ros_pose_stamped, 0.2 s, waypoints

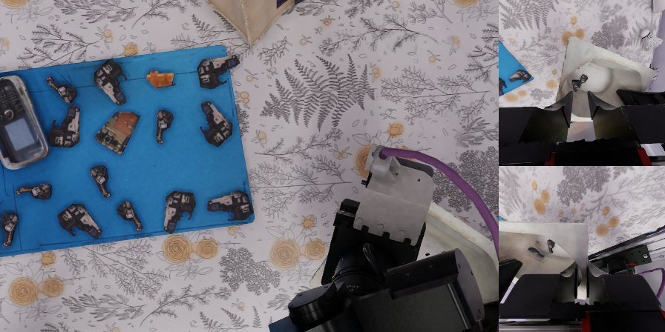R 131 -272 130, 40 0 -92, -54 -80 -24, 12. L 203 -143 160, 35 -31 -88, -27 -94 23, 30. Camera 307 1 849, -1 -1 -100, 0 -100 1
right_pose: {position: {x: 0.1312, y: -0.2720, z: 0.1305}, orientation: {x: -0.930, y: 0.306, z: -0.192, w: 0.065}}
right_gripper: {position: 0.0117}
left_pose: {position: {x: 0.2032, y: -0.1426, z: 0.1603}, orientation: {x: 0.965, y: -0.109, z: 0.195, w: 0.140}}
left_gripper: {position: 0.0304}

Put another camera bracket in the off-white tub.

right_pose: {position: {x: 0.1344, y: -0.2722, z: 0.1312}, orientation: {x: -0.926, y: 0.313, z: -0.199, w: 0.067}}
right_gripper: {position: 0.0000}
left_pose: {position: {x: 0.2114, y: -0.1480, z: 0.1948}, orientation: {x: 0.954, y: -0.095, z: 0.214, w: 0.186}}
left_gripper: {position: 0.0335}
